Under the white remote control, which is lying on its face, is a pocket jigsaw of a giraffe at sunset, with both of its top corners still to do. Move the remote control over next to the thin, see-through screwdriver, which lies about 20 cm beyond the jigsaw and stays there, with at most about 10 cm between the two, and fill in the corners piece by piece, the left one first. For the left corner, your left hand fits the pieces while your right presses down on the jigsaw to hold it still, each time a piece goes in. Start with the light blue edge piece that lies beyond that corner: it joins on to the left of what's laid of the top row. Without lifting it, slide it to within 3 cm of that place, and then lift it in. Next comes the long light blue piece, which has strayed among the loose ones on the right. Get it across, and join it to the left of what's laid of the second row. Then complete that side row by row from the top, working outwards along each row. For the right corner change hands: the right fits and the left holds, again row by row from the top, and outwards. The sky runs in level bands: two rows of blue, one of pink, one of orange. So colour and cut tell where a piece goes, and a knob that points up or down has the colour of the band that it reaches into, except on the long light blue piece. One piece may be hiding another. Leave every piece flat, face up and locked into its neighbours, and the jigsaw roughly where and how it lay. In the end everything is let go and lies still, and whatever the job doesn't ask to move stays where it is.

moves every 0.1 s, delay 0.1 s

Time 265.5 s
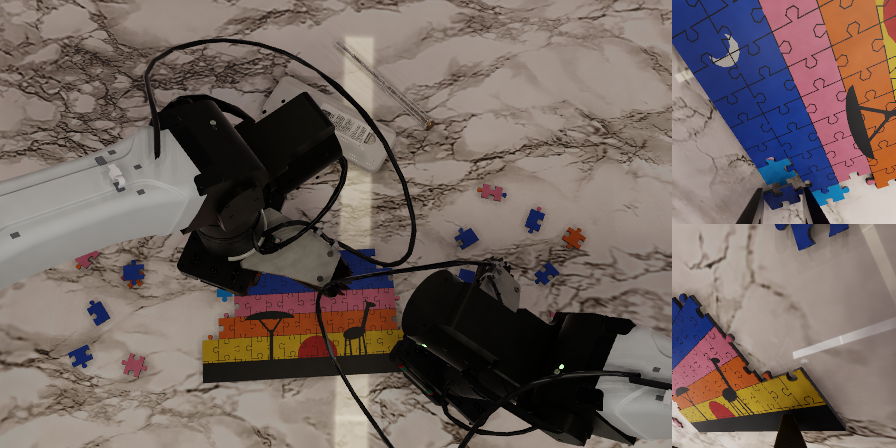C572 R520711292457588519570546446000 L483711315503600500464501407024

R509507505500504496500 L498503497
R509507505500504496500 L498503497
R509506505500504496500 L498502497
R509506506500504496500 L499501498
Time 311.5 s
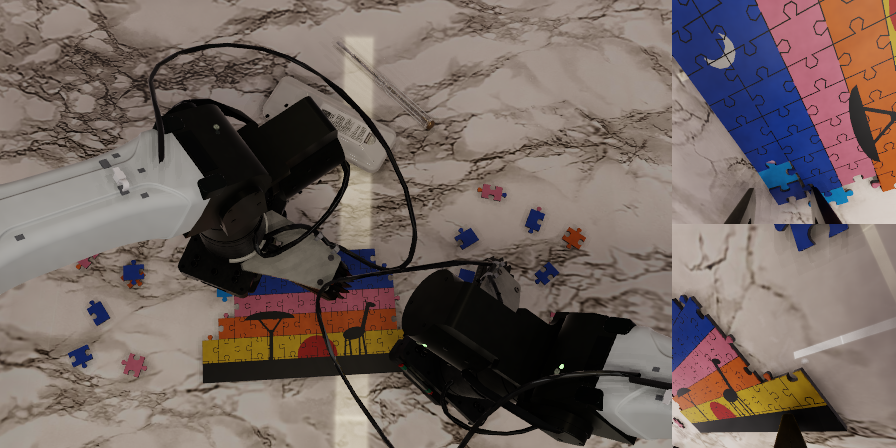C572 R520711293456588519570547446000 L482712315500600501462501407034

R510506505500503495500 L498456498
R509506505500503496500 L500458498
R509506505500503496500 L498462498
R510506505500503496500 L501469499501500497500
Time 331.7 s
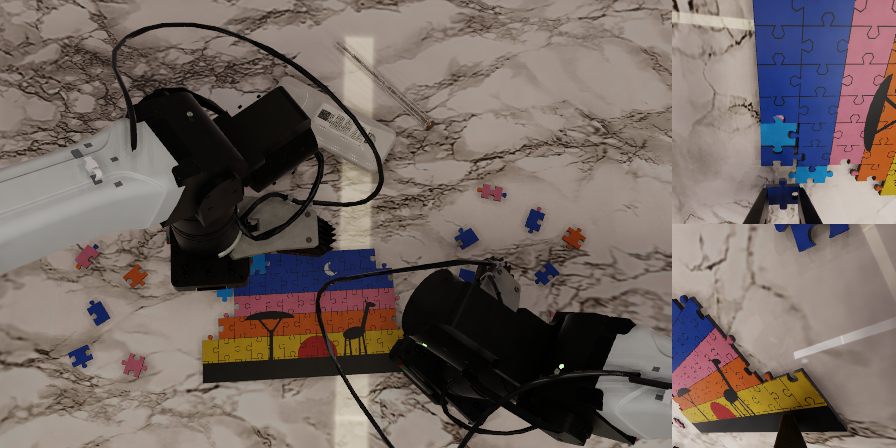C572 R520711293456588519570547446000 L477709314499600496507496400018

R510506504500503495500 L502484501
R510506504500503495500 L503493502502500498500
R510506505500503495500 L503498503502500498500
R510506504500503495500 L503500504502500498500
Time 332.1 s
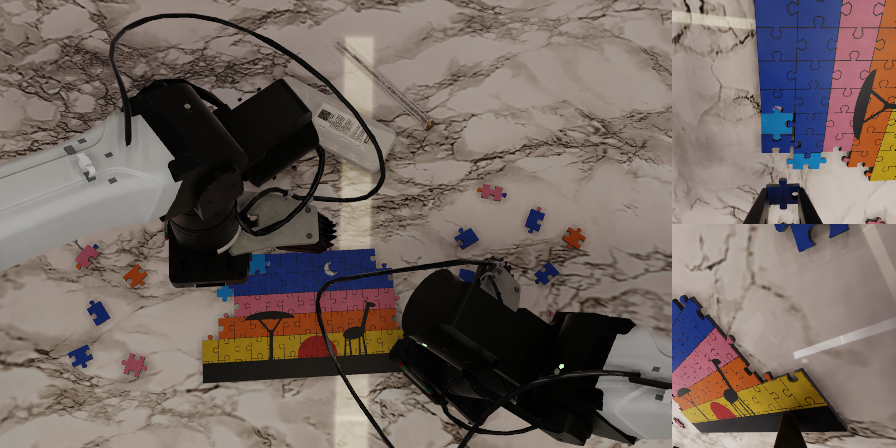C572 R520711293456588519570547446000 L477707314499600496507496400018

R510506504500503495500 L503503504502500498500
R510506504500503495500 L502506503
R510506504500503495500 L501505503
R510506504500503495500 L500507503
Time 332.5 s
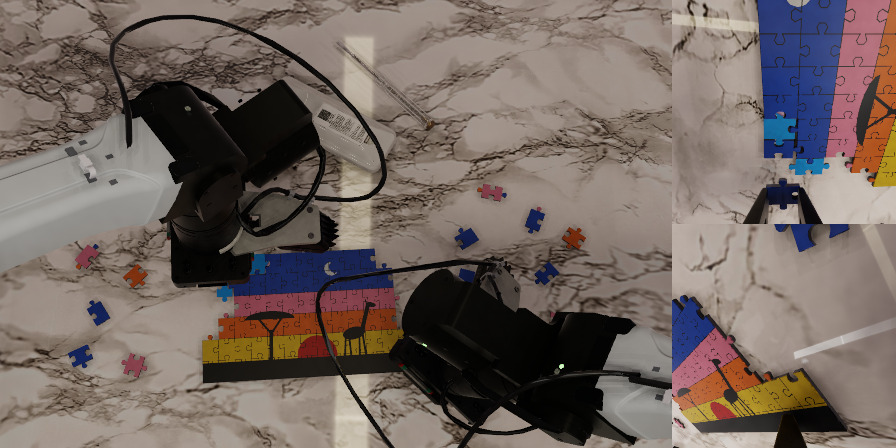C572 R520711293456588519570547446000 L478708314500600497507497400018

R510506505500503495500 L500508504
R510506505500503495500 L499508503
R510506504500503495500 L500506503
R510506504500503495500 L500505503
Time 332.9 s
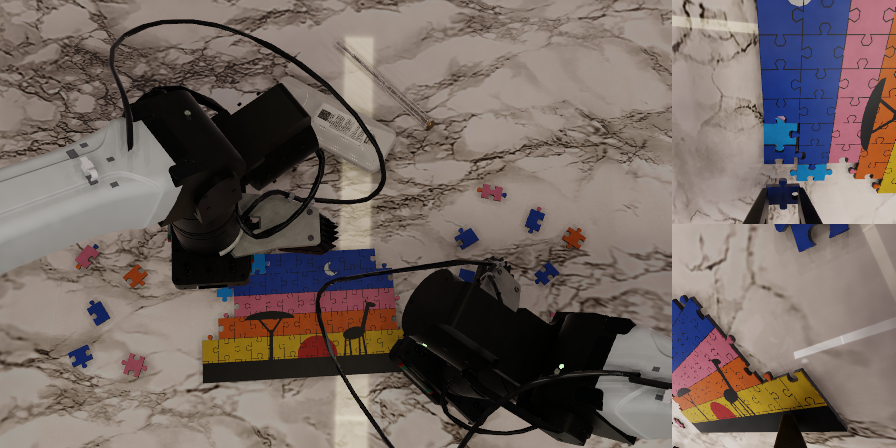C572 R520711293456588519570547446000 L478709314501600498506497400018

R510506504500503495500 L499504503
R510506505500503495500 L499504503
R509506505500503496500 L499504502
R510506504500503495500 L499503502
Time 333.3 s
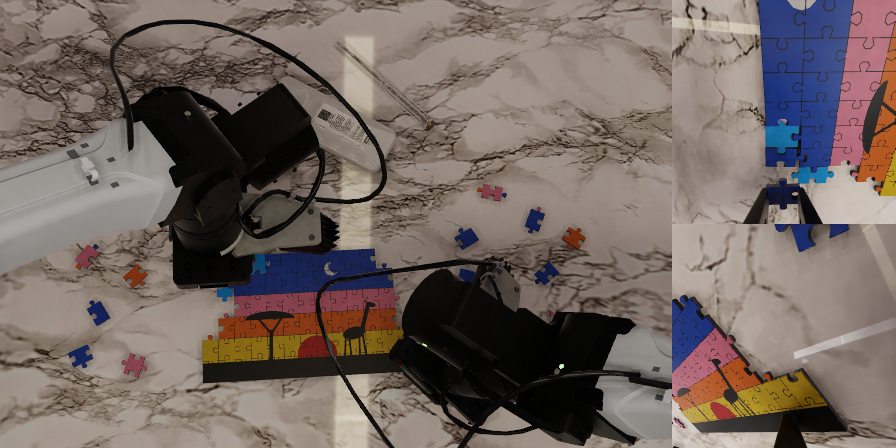C572 R520711293456588519570547446000 L478709315501600498506498400018

R510506504500503495500 L498502502
R510506505500503495500 L498501502
R510506504500503495500
R510506504500503495500
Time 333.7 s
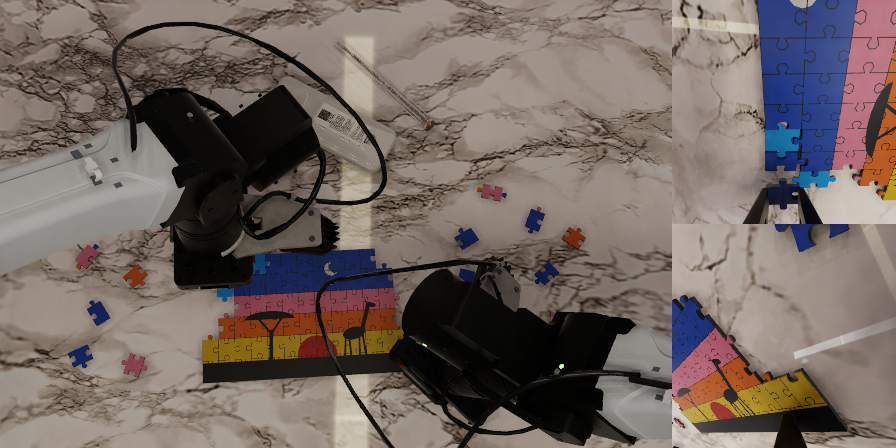C572 R520711293456588519570547446000 L478710315501600498506498400018

R510506504500503495500
R510506505500503495500
R510506505500503495500
R510506504500503495500 L499501500
R510506504500503495500 L499503501
R510506504500503495500 L499504501
R510506505500503495500 L500504501
R510506505500503495500 L500505501
R510506505500503495500 L500504501
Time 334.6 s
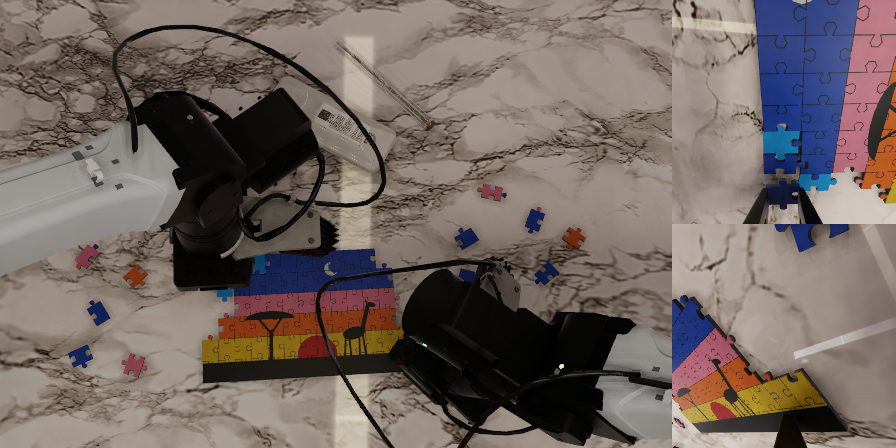C572 R520711293456588519570547446000 L478711314501600497506497400018

R510506504500503495500 L500503501
R510506504500503495500 L500502502
R510506504500503495500 L500502501
R510506504500503495500 L499501501
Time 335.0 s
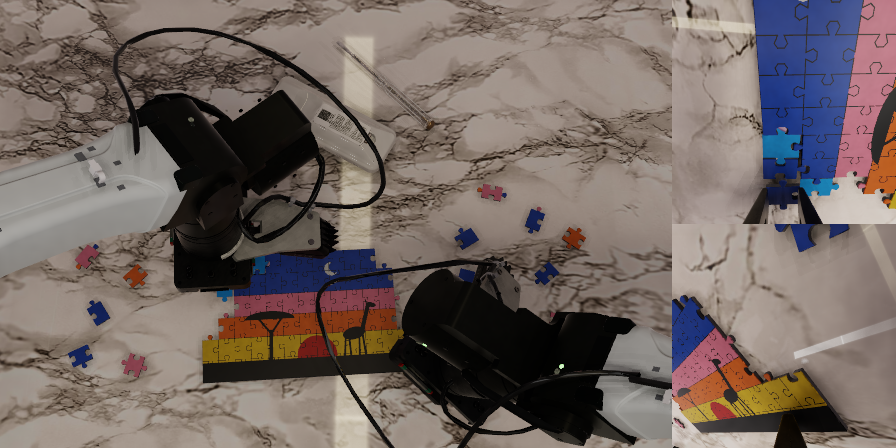C572 R520711293456588519570547446000 L478712314501600498506498400018

R510506504500503495500
R510506504500503495500
R510506505500503495500
R510506504500503495500
R510506504500503495500
R510506504500503495500
R509506505500503495500
R510506504500503495500
R510506504500503495500
R510506504500503495500
R510506504500503495500
R510506504500503495500 L500498500
R510506504500503495500 L500496500
R510506505500503495500 L500496500
R510506504500503495500 L500496500
R510506504500503495500 L500485500
R510506505500503495500 L500474500
R510506504500503495500 L499466498
R510506504500503495500 L501457499
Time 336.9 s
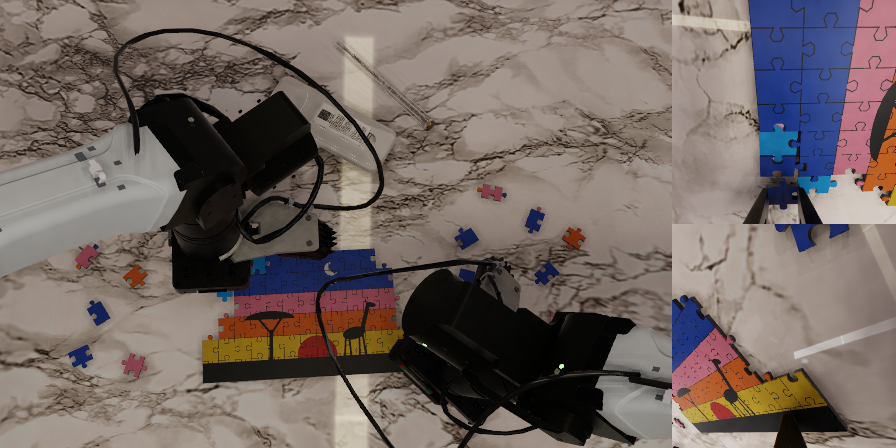C572 R520711293456588519570547446000 L477711314499600496506496400018

R510506504500503495500 L504469501502500498500
R510506504500503495500 L505480501503500497500
R510506504500503495500 L506489502503499497500
R510506504500503495500 L506494502503499497500
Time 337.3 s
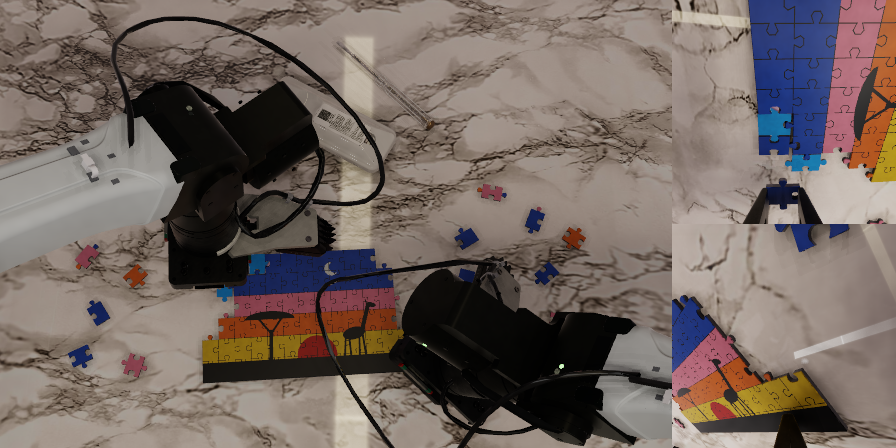C572 R520711293456588519570547446000 L477708313498600495506496400018

R510506504500503495500 L506497502503499497500
R510506505500503495500 L505500502502499497500
R510506504500503495500 L504502502502499498500
R510506504500503495500 L505500502
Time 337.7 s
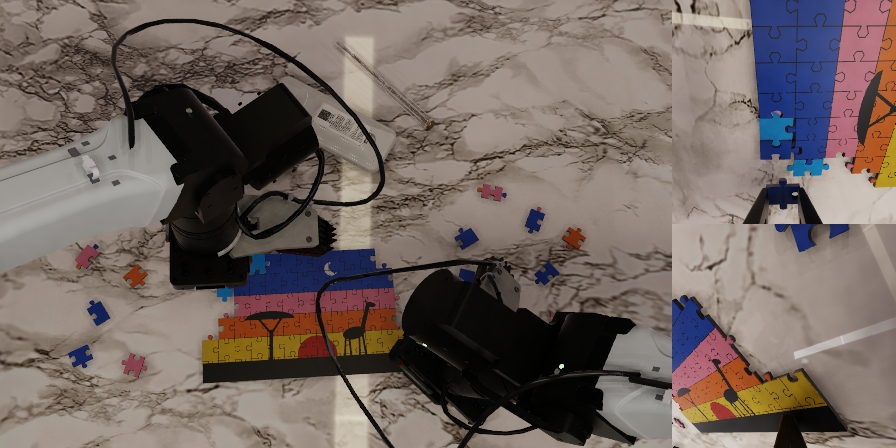C572 R520711293456588519570547446000 L477709314499600496506496400018

R510506504500503495500 L504501502
R510506504500503495500 L503504502
R510506504500503495500 L502504501
R510506505500503495500 L502502501
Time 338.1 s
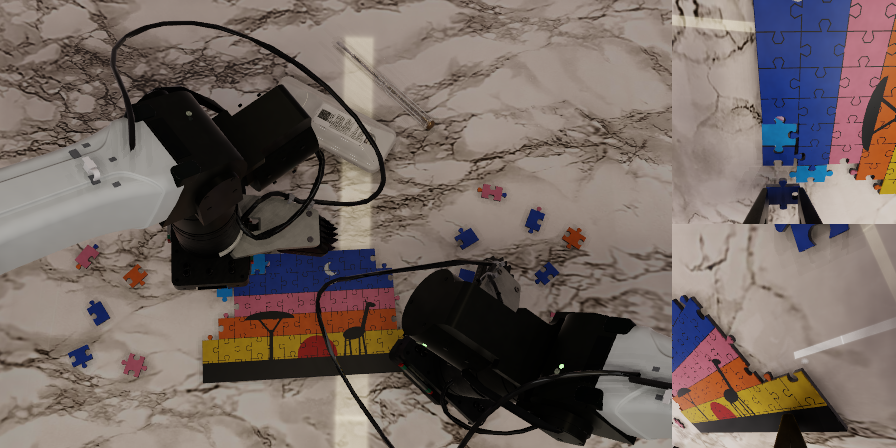C572 R520711293456588519570547446000 L477710314500600497506497400018

R510506504500503495500 L503500501
R510506504500503495500 L503500501
R510506505500503495500 L502500501
R510506504500503495500 L502500501
R510506504500503495500 L502500501
R510506504500503495500
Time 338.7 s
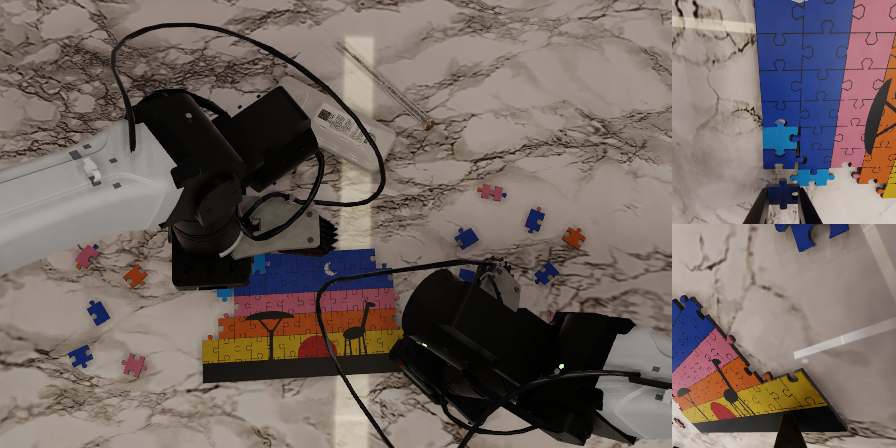C572 R520711293456588519570547446000 L478710314500600497506497400018

R510506504500503495500
R510506505500503495500
R509506504500503495500
R510506504500503495500
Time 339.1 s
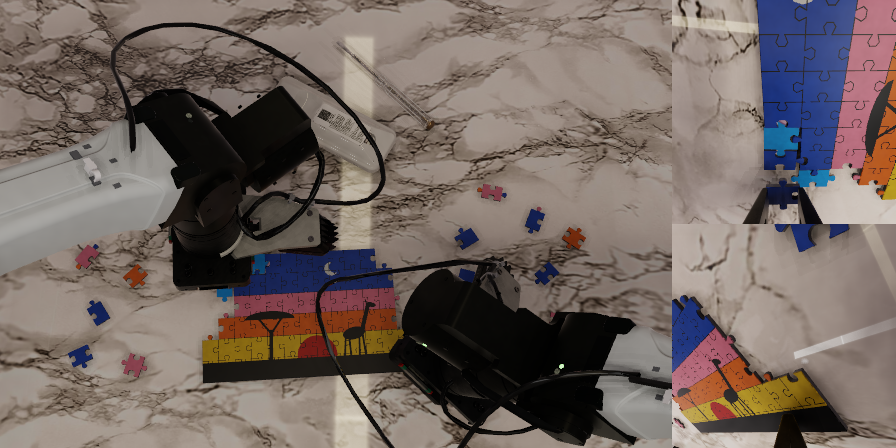C572 R520711293456588519570547446000 L478710314500600497507497400018

R510506504500503495500
R510506504500503495500
R510506504500503495500
R510506504500503495500 L501501501
R510506504500503495500 L500502502
R510506504500503495500 L500504501
R510506504500503495500 L500504501
R510506504500503495500 L499504500
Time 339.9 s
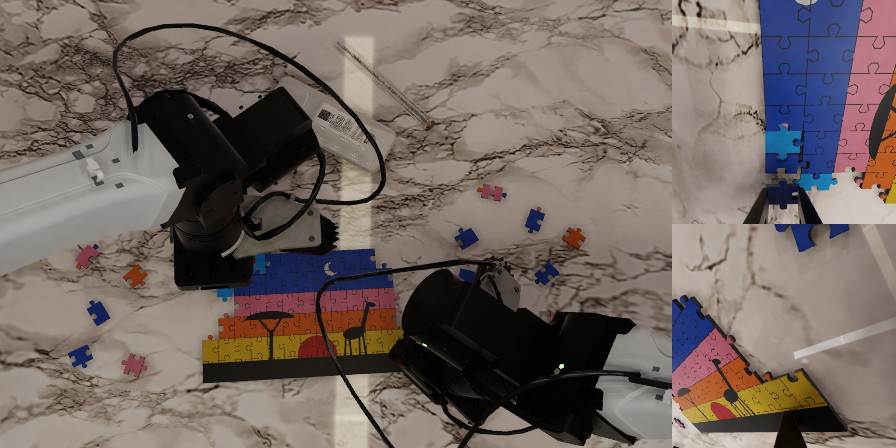C572 R520711293456588519570547446000 L478711315501600498507498400018

R510506504500503495500 L498505500
R510506504500503495500 L498505499
R510506504500503495500 L497505499
R510506504500503495500 L497504498
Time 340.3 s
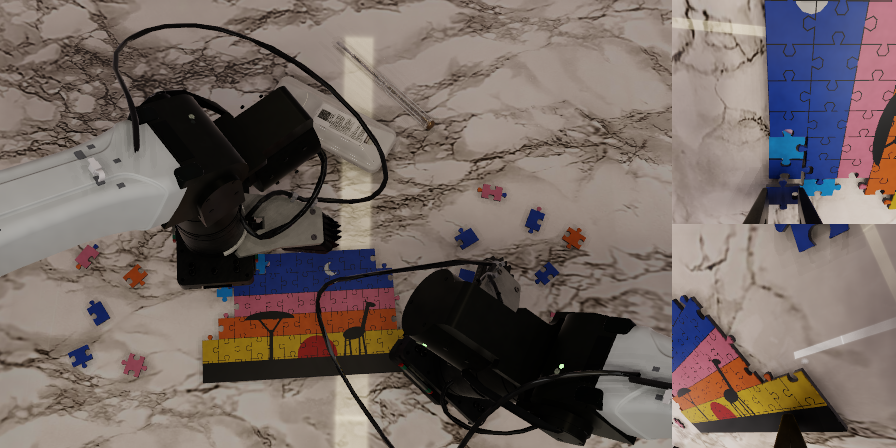C572 R520711293456588519570547446000 L479711315501600498507498400018

R510506504500503495500 L496503498
R510506504500503495500 L496503498
R510506504500503495500 L496503498
R510506504500503495500 L496503498
R510506504500503495500 L497502499
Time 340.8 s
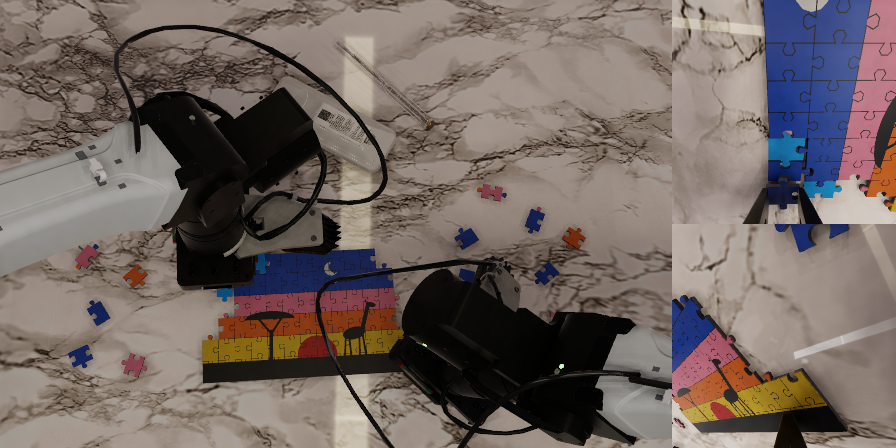C572 R520711293456588519570547446000 L478712315501600498507498400018

R510506504500503495500
R510506504500503495500
R510506505500503495500
R510506504500503495500
R510506504500503495500
R510506504500503495500
R510506504500503495500
R510506504500503495500
R510506504500503495500
R510506504500503495500
R510506505500503495500 L501500498
R510506504500503495500 L502500496
R510506504500503495500 L502500496
R510506504500503495500 L502500495
R510506504500503495500 L502500496
R510507504500503495500 L502500496
R510506504500503495500 L502500496
R510506504500503495500 L502500496
R510506504500503495500 L501500497
R510506504500503495500 L501500497
R510506505500503495500 L501500497
R510506504500503495500 L501500498
R510506504500503495500 L501500498
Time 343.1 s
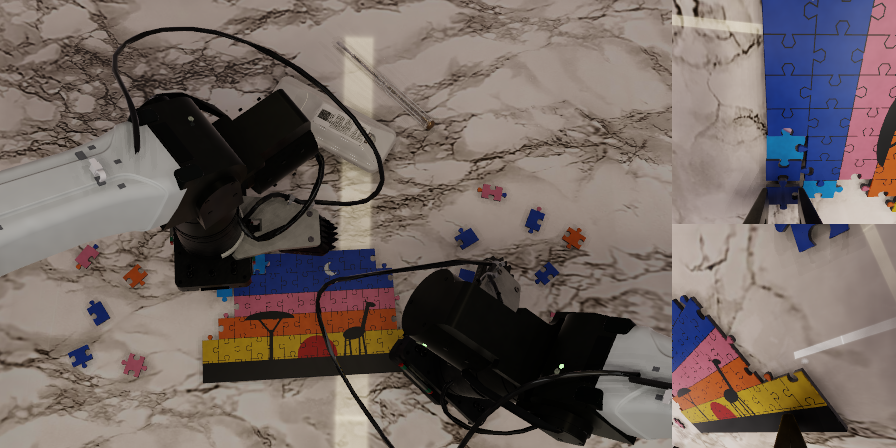C572 R520711293456588519570547446000 L478712315501600498507498400018

R510506504500503495500 L501500498
R510506504500503495500 L501500498
R510506505500503495500
R510506504500503495500
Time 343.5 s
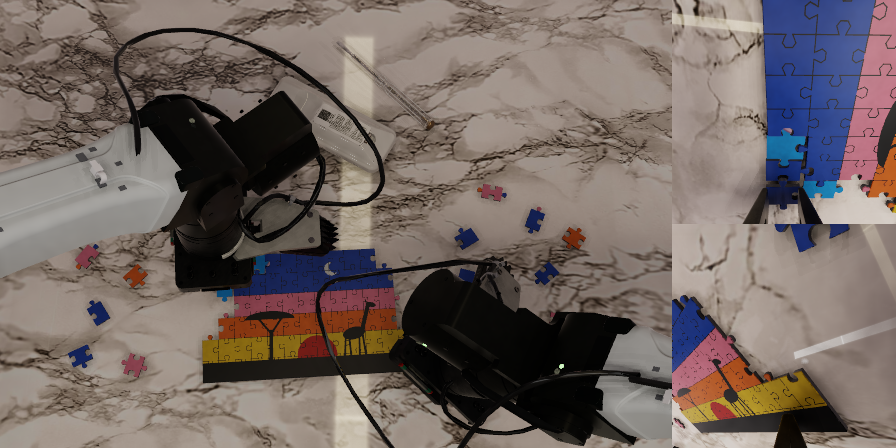C572 R520711293456588519570547446000 L478712315500600499507499400018

R510506504500503495500
R510506504500503495500
R510506504500503495500
R510506504500503495500
R510506504500503495500 L500500500
R510506504500503495500 L499499501
R510506504500503495500 L499498501499500500514
R510506504500503495500 L500496501499500500510
R510506504500503495500 L500496501499500500506
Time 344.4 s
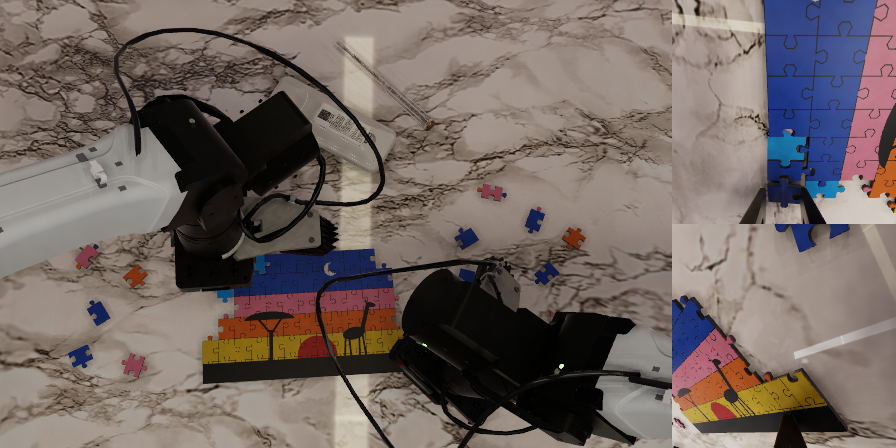C572 R520711293456588519570547446000 L478712315500600499507499400029

R510506504500503495500 L500496500
R510506504500503495500 L500485500
R510506504500503495500 L499474500
R510506504500503495500 L499465500
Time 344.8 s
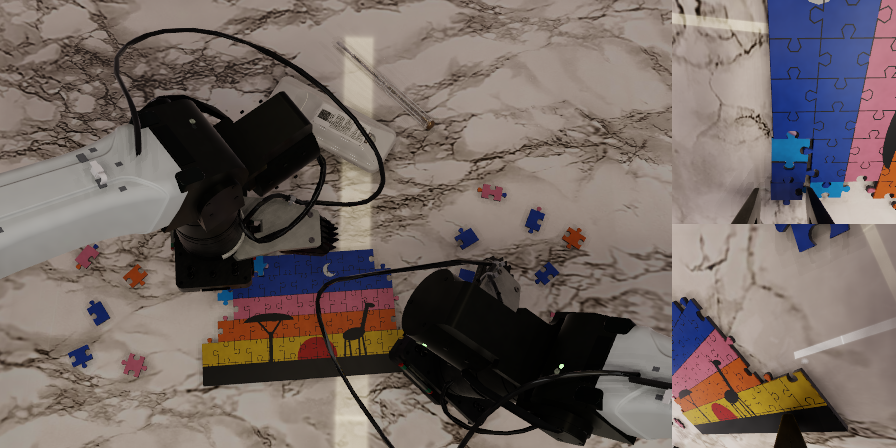C572 R520711293456588519570547446000 L477712314499600498507498400028

R510506504500503495500 L501458502
R510506504500503495500 L504459504502500496500
R510506504500503495500 L503463504502500495500
R510506504500503495500 L504474505502500495500
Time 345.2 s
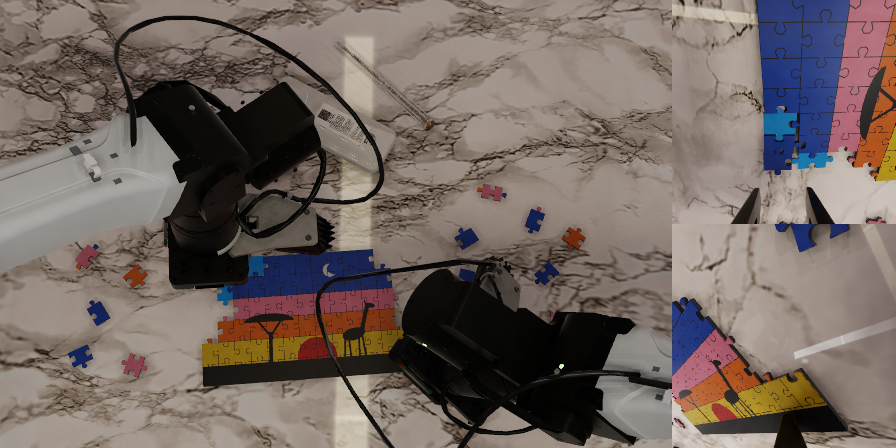C572 R520711293456588519570547446000 L476706313496600496508496400028

R510506504500503495500 L506482506503500496500
R510506504500503495500 L507488508503500496500
R510506504500503495500 L508490509503500495500
R510506504500503495500 L508493509503500495500
R510506504500503495500 L508496509503500496500
R510506504500503495500 L508496509503500496500
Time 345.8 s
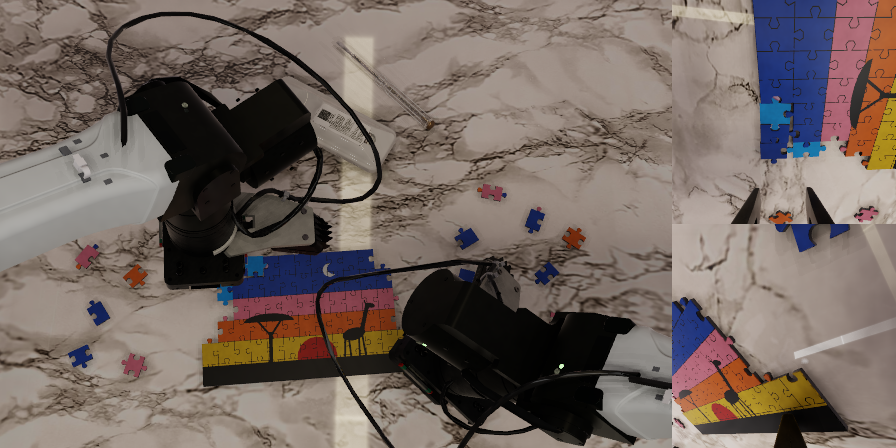C572 R520711293456588519570547446000 L476705313497600496508496400028

R510506504500503495500 L507496508503500496500
R510506504500503495500 L506496508502500496500
R510506504500503495500 L506496507502500497500
R510506504500503495500 L505496506502500497500
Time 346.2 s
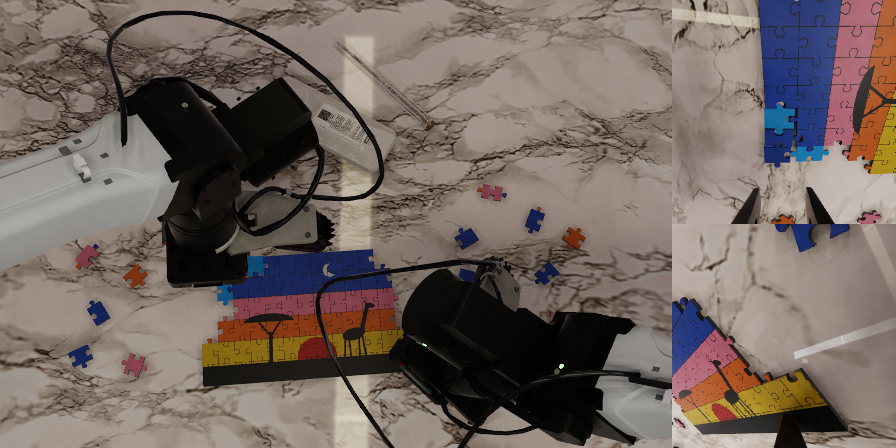C572 R520711293456588519570547446000 L477705314498600497507497400028

R510506504500503495500 L505496506502500497500
R510506504500503495500 L504496506502500497500
R510506504500503495500 L503496505
R510506504500503495500 L502496504
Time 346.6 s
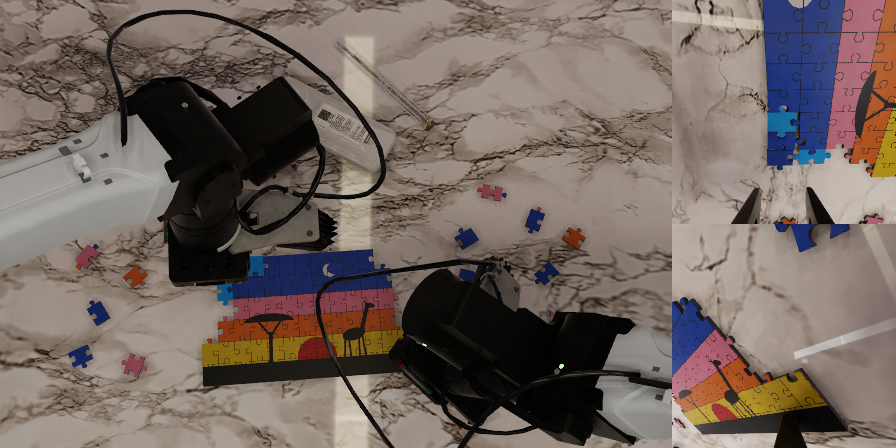C572 R520711293456588519570547446000 L477705314499600498507498400028

R510506504500503495500 L502496503
R510506504500503495500 L501496502
R510506504500503495500 L501496502
R510506504500503495500 L501496501
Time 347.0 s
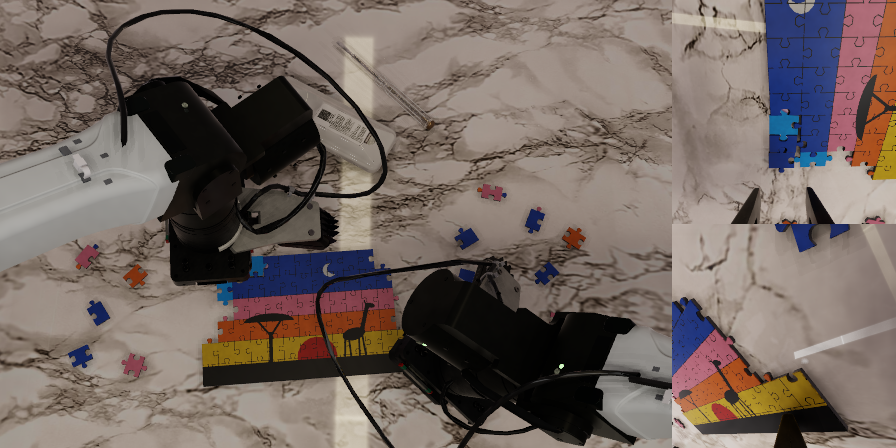C572 R520711293456588519570547446000 L478705314500600498507498400028

R510506504500503495500 L502496501
R510506504500503495500 L501496501
R510506504500503495500 L501496501
R510506504500503495500 L501497501
R510506504500503495500 L501497501
R510506504500503495500 L501497501
R510506504500503495500 L501498501
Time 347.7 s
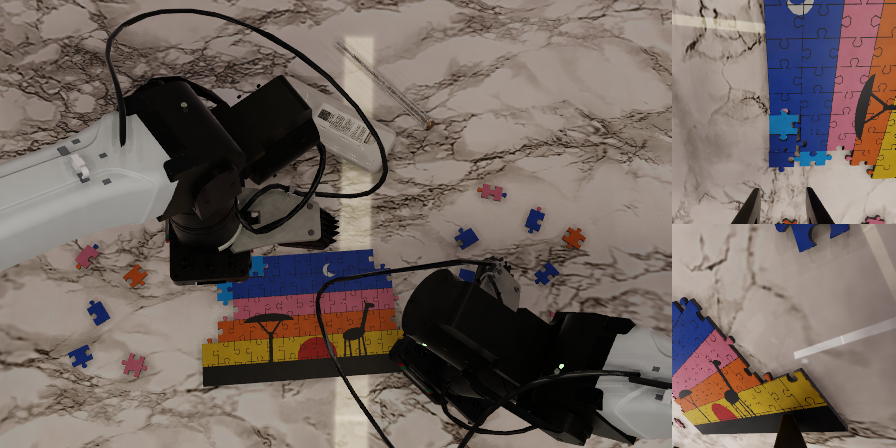C572 R520711293456588519570547446000 L478705314500600498507498400028

R510506504500503495500
R510506504500503495500
R510506504500503495500
R510506504500503495500 L497503501500501500495
R510506504500503495500 L493507500501502500495
R510506504500503495500 L493507500501502500495
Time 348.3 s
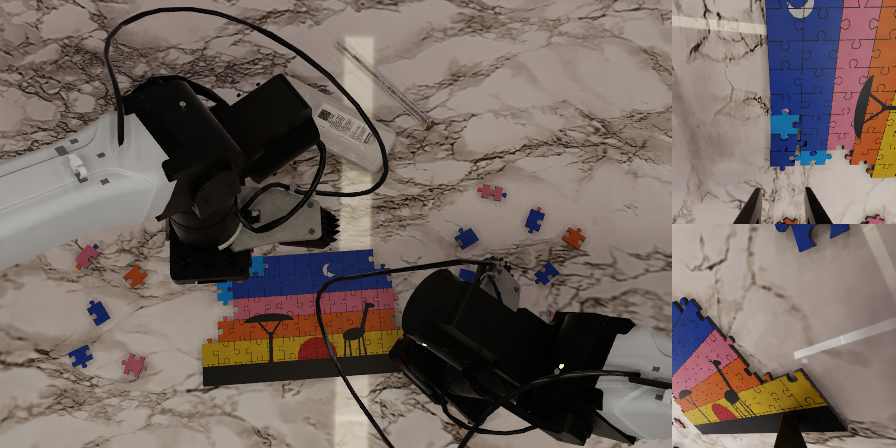C572 R520711293456588519570547446000 L478705315501600499506499400023

R510506504500503495500 L489511499501502501495
R510506504500503495500 L486514498501501502495
R510506504500503495500 L483517498500501503495
R510506504500503495500 L485515499500501503500
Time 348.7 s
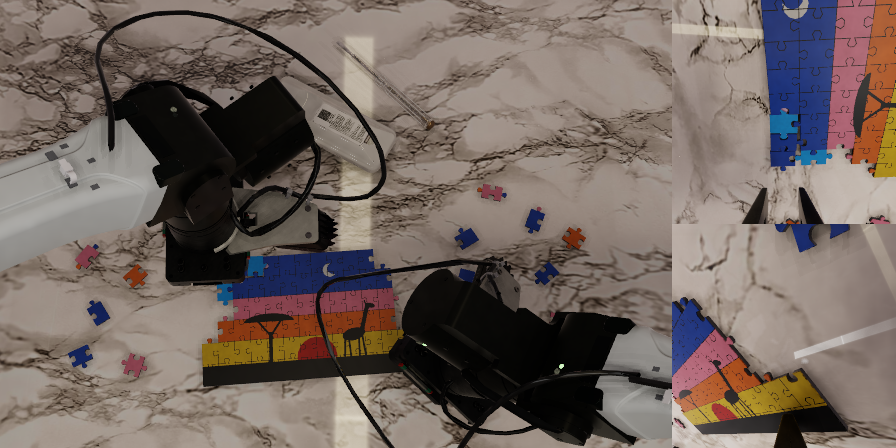C572 R520711293456588519570547446000 L477705314502600500503500400018

R510506504500503495500 L488515501500500503500
R510506504500503495500 L489516500500500503500
R510506504500503495500 L489515499500499504500
R510506504500503495500 L488516498499499504500
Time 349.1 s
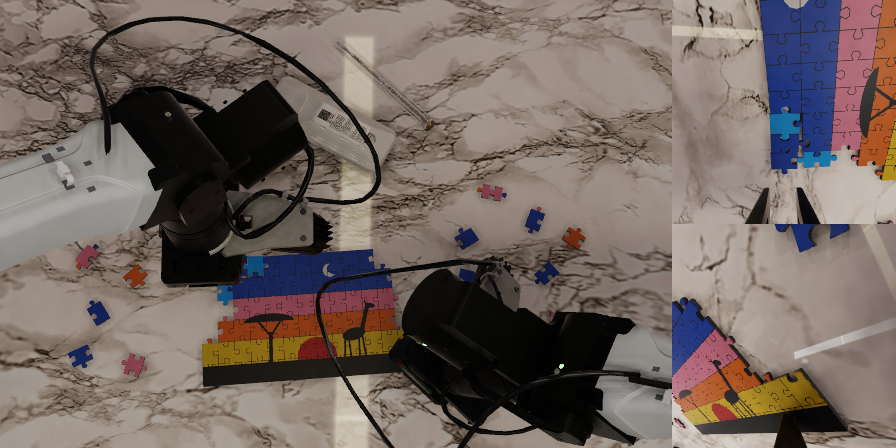C572 R520711293456588519570547446000 L477707315503600500503500400016

R510506504500503495500 L489515499499499504500
R510506504500503495500 L488515498499499504500
R510506504500503495500 L488515498499499505500
R510506504500503495500 L487515497499499505500
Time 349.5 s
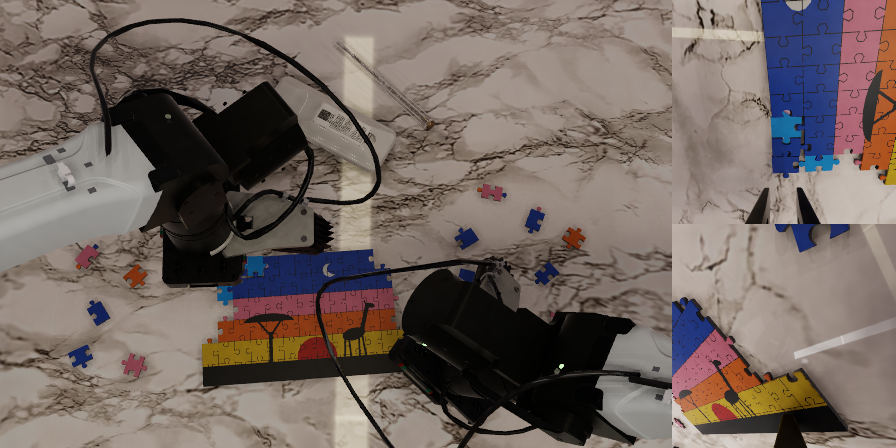C572 R520711293456588519570547446000 L477707315504600501503501400016

R510506504500503495500 L487514498499499505500
R510506504500503495500 L487514497499499505500
R510506504500503495500 L487513497499499505500
R510506504500503495500 L489511498499499504500
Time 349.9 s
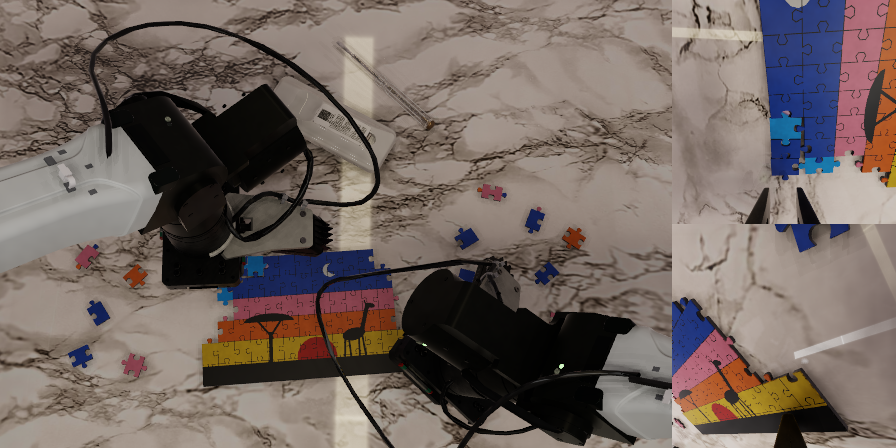C572 R520711293456588519570547446000 L476709314503600500503500400016

R510506504500503495500 L493507500499499503500
R510506504500503495500 L496505501
R510506504500503495500 L497504500
R510506504500503495500 L499504500
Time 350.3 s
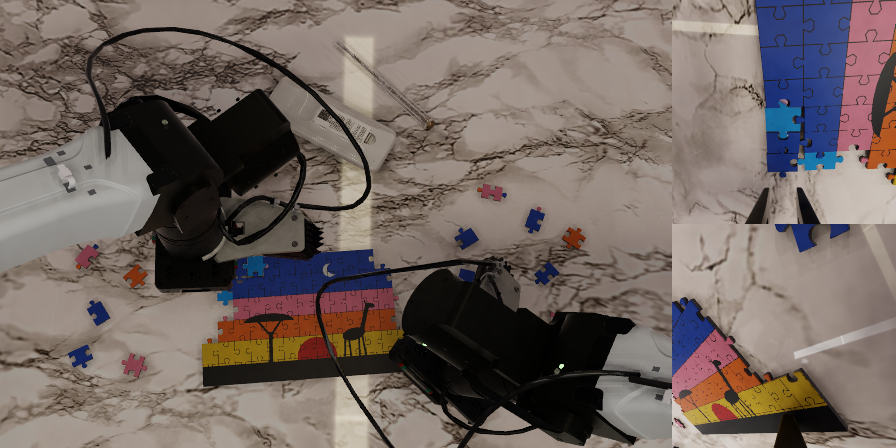C572 R520711293456588519570547446000 L474709314501600500503500400016

R510506504500503495500 L499504499
R510506504500503495500 L499504499
R510506504500503495500 L500504499
R510506504500503495500 L500503499
R510506504500503495500 L500502499
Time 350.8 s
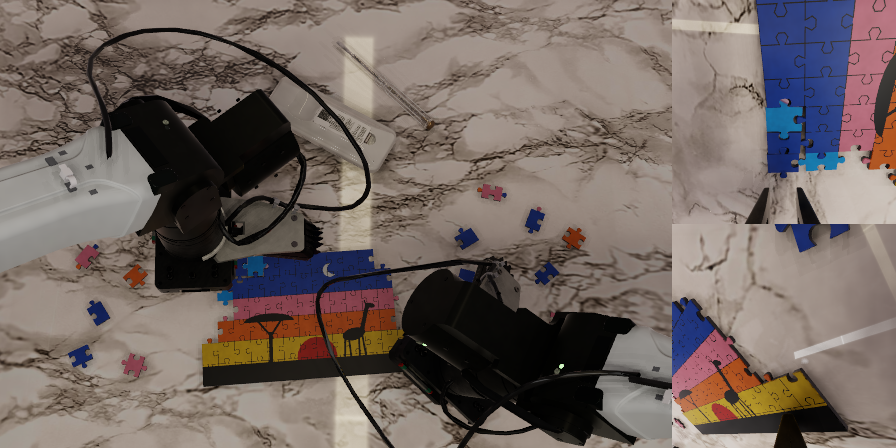C572 R520711293456588519570547446000 L474710314501600500503500400016

R510506504500503495500
R510506504500503495500
R510506504500503495500
R510506504500503495500 L500501500
R510506504500503495500 L499503499
R510506504500503495500 L499504499
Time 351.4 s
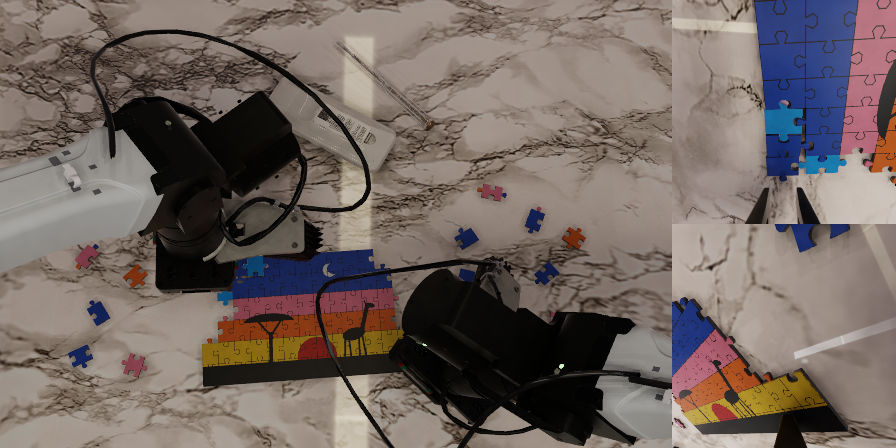C572 R520711293456588519570547446000 L474711314501600500503500400016

R510506504500503495500 L499505499
R510506504500503495500 L499504500
R510506504500503495500 L500504500
R510506504500503495500 L499504499
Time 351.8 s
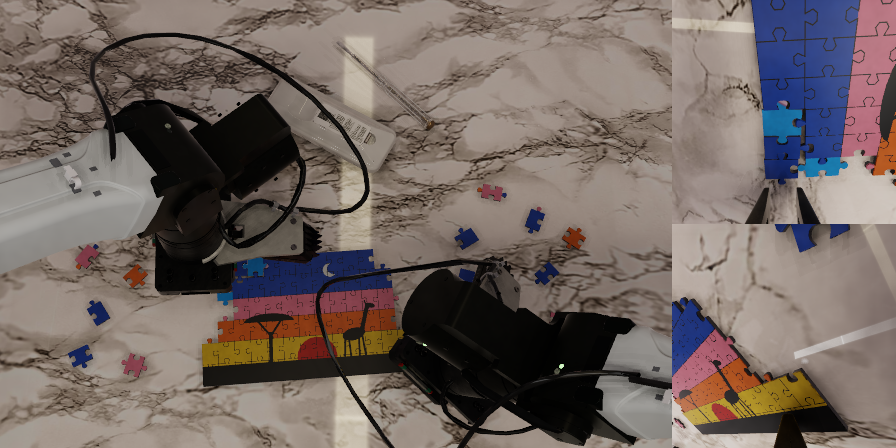C572 R520711293456588519570547446000 L474712314501600500503500400016

R510506504500503495500 L499504499
R510506504500503495500 L499503499
R510506504500503495500 L499503499
R510506504500503495500 L499502499
R510506504500503495500 L499502499
R510506504500503495500 L499502499
R510506504500503495500
R510506504500503495500
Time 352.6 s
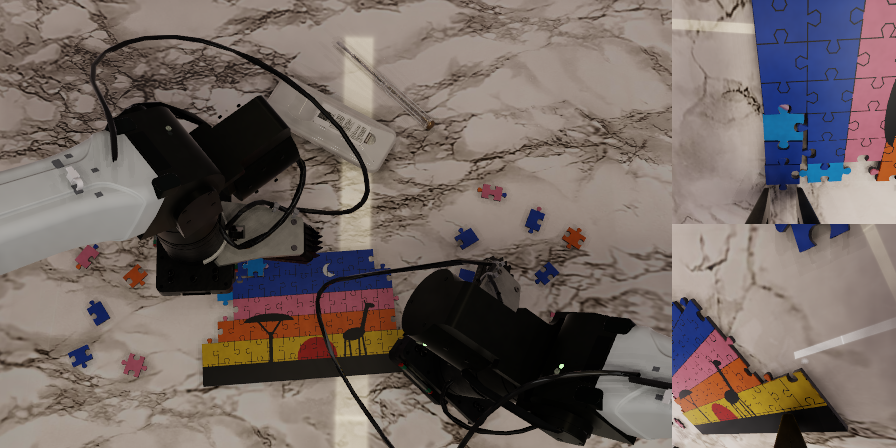C572 R520711293456588519570547446000 L474712314501600500503500400016

R510506504500503495500
R510506504500503495500
R510506504500503495500
R510506504500503495500
R510506504500503495500
R510506504500503495500
R510506504500503495500 L500500500501500500495
R510506504500503495500 L501501500501500500495
R510506504500503495500 L501500500500500500495
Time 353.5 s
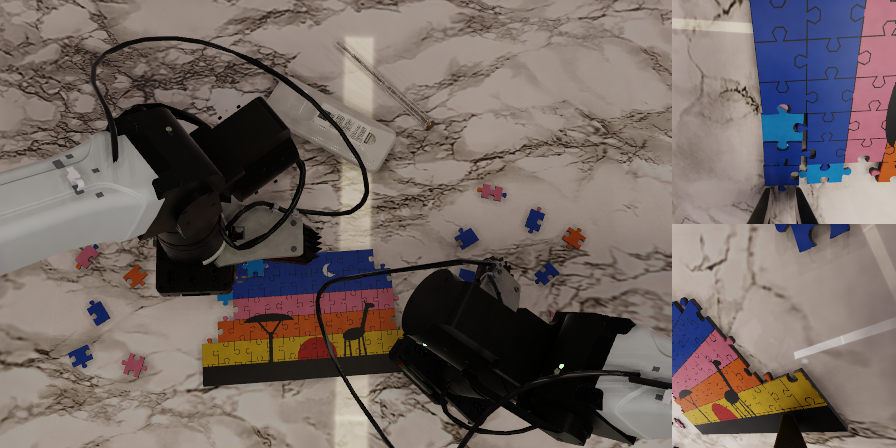C572 R520711293456588519570547446000 L474713314501600500503500400012

R510506504500503495500
R510506504500503495500
R510506504500503495500
R510506504500503495500
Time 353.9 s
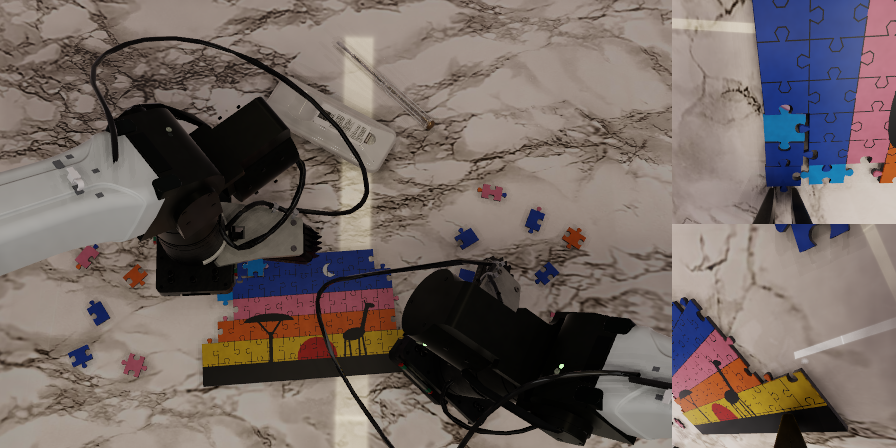C572 R520711293456588519570547446000 L474713314500600500503500400010

R510506504500503495500
R510506504500503495500
R510507504500503495500
R510506504500503495500
R510506504500503495500
R510506504500503495500
R510506504500503495500
R510506504500503495500
R510506504500503495500
R510506504500503495500
R510506504500503495500 L501500499
R510506504500503495500 L502500499
R510506504500503495500
R510506504500503495500
R510506504500503495500
R510506504500503495500
R510506504500503495500
R510506504500503495500
R510506504500503495500
R510506504500503495500
R510506504500503495500
R510506504500503495500
R510506504500503495500
R510506504500503495500
R510506504500503495500
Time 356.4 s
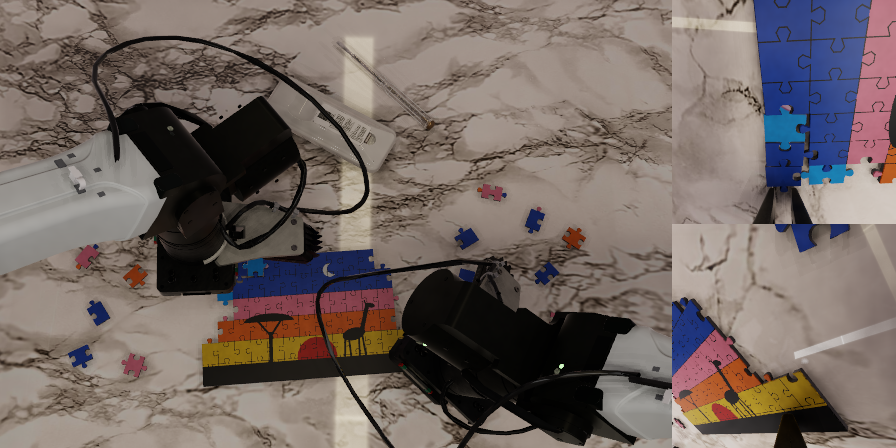C572 R520711293456588519570547446000 L474713314500600501504501400010

R510506504500503495500
R510507504500503495500
R510506504500503495500 L501500499
R510506504500503495500
R510506504500503495500
R510506504500503495500
R510506504500503495500
R510506504500503495500
R510506504500503495500
R510506504500503495500
R510506504500503495500
R510506504500503495500
R510506504500503495500
R510506504500503495500
R510506504500503495500
R510506504500503495500
R510506504500503495500
R510506504500503495500
R510506504500503495500
R510506504500503495500 L500498499
R510506504500503495500 L500497499
R510506504500503495500 L500497499
R510506504500503495500 L501497499
R510506504500503495500 L501497499
R510506504500503495500 L501497499
R510506504500503495500 L501497499
R510506504500503495500 L500497499
R510506504500503495500 L500497500
R510506504500503495500 L499497501
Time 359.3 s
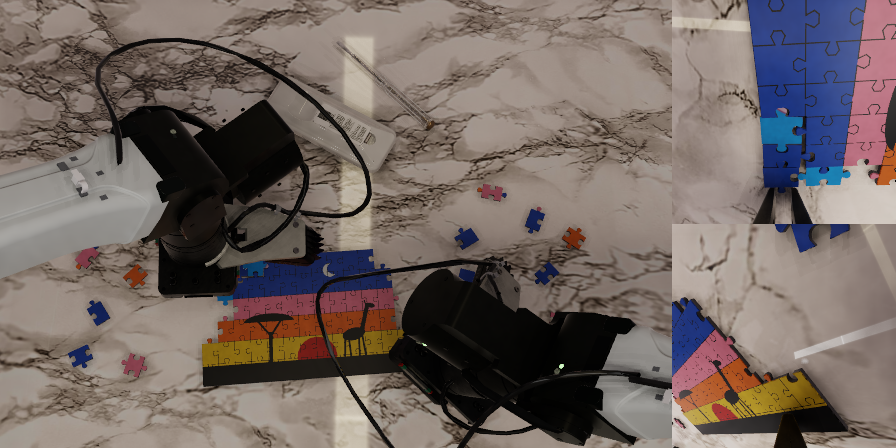C572 R520711293456588519570547446000 L474713314500600500503500400010

R510506504500503495500 L499498501
R510506504500503495500 L500498501
R510506504500503495500 L500498500
R510506504500503495500 L499498501
R510506504500503495500 L500498501
R510506504500503495500 L500498501
R510506504500503495500 L500498500
R510506504500503495500 L500498500
R510506504500503495500 L500498501
R510506504500503495500 L500498501
R510506504500503495500 L500498502
R510506504500503495500 L499499503
R510506504500503495500 L500499503
R510506504500503495500 L500499502
R510506504500503495500 L500499502
R510506504500503495500 L500499503
R510506504500503495500 L500499503
R510507504500503495500 L500499502
R510506504500503495500 L500499502
R510506504500503495500 L500499502
R510506504500503495500 L500499502
R510506504500503495500 L500499502
R510506504500503495500 L500499502
R510506504500503495500 L501499502
R510506504500503495500
R510506504500503495500
R510506504500503495500
R510506504500503495500
R510506504500503495500 L501499501
R510506504500503495500 L502499502
R510506504500503495500 L501499501
R510506504500503495500
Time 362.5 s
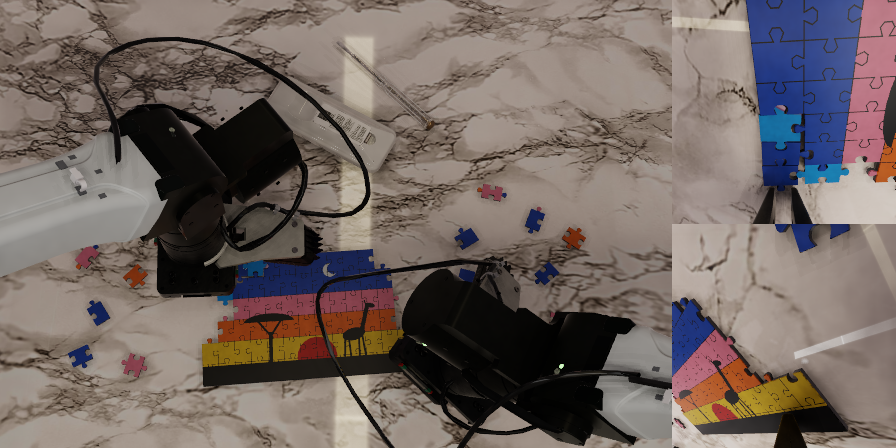C572 R520711293456588519570547446000 L474712314500600500503500400010

R510506504500503495500
R510506504500503495500
R510506504500503495500
R510506504500503495500
R510506504500503495500
R510506504500503495500
R510506504500503495500
R510506504500503495500
R510506504500503495500
R510506504500503495500
R510506504500503495500
R510506504500503495500
R510506504500503495500
R510506504500503495500 L499502499
R510506504500503495500 L499502499
R510506504500503495500 L499502499
R510506504500503495500 L498502499
R510506504500503495500 L498502498
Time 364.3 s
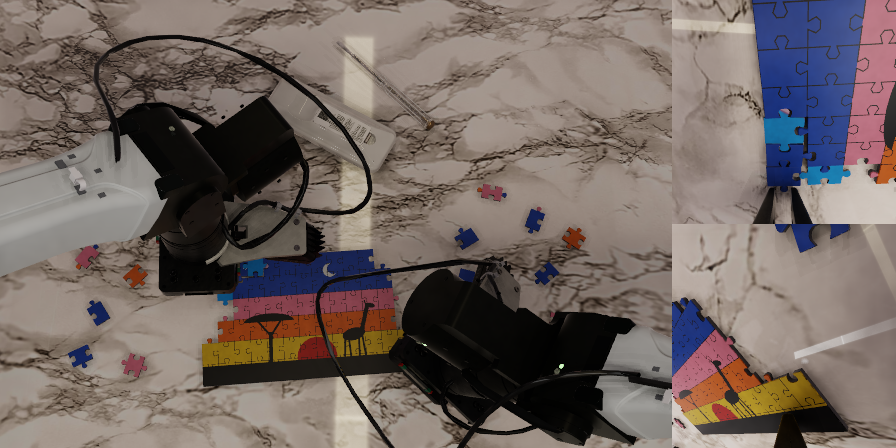C572 R520711293456588519570547446000 L475712314501600501503500400010

R510506504500503495500 L498502498
R510506504500503495500 L498502498
R510506504500503495500 L498502498
R510506504500503495500 L498502498
R510506504500503495500
R510506504500503495500
R510506504500503495500
